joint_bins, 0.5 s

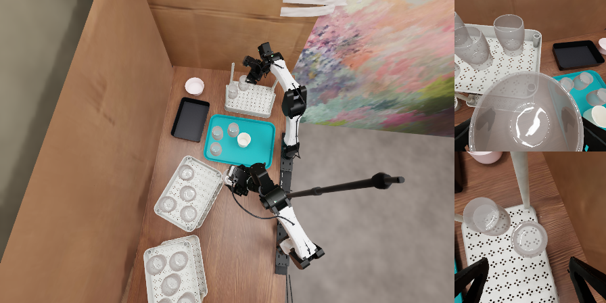R joints -64 118 108 -59 -22 -41, 269 -659 180, 48 -16 -86, -32 -95 0, 82. L joints -53 90 102 -57 -27 -26, 312 -25 363, 75 -23 -63, -27 -96 3, 71. Camera 314 125 1310, 3 -27 -96, -99 -11 0

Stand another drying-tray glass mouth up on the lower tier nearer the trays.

127 129 128 129 128 127 233 129 129 129 128 129 129 148
